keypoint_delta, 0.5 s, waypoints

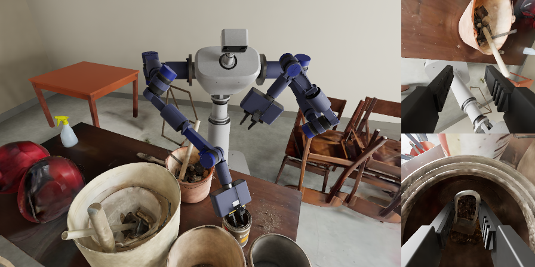R 146 757 497, 30 83 -47, -85 1 -52, 24. L 195 496 795, -47 88 10, -86 -48 19, 34. Base. Camera 862, 0 56 83, 100 0 0

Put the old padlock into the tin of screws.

R500500500512500507488500493 B500500500
